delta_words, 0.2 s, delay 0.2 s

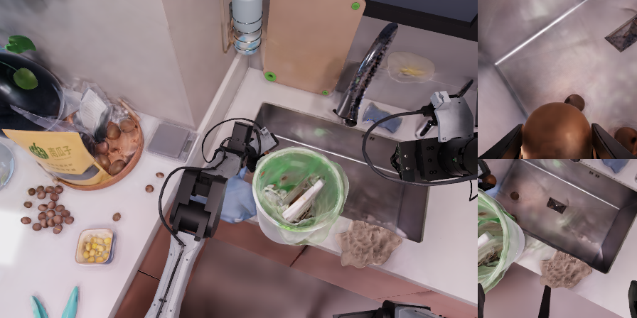R 325 527 265, -4 89 45, 99 -2 12, 98. L 56 967 504, 49 76 42, 55 11 -83, 45. Camera 842, -2 89 45, 100 2 0

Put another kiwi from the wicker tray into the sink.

R right 0 L right 25 down 15 away 5 tipaway 2 cw 4 tipright 3 close 2
